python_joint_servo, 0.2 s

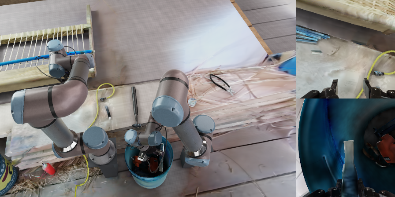R joints 157 -65 144 -136 -96 105, -21 -63 -5, -10 -55 -83, 55 66 -51, 31. L joints 93 -92 120 -118 -90 163, 423 435 250, 0 0 -100, 36 -93 0, 49. Camera -491 78 1363, 55 -7 -83, -13 -99 0
right.servo_j([2.749, -1.136, 2.517, -2.373, -1.684, 1.836])
right.gripper.move(0.031)
left.servo_j([1.625, -1.613, 2.090, -2.054, -1.574, 2.839])
left.gripper.move(0.049)

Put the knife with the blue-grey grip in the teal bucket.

right.servo_j([2.748, -1.037, 2.514, -2.469, -1.683, 1.834])
right.gripper.move(0.000)
left.gripper.move(0.050)
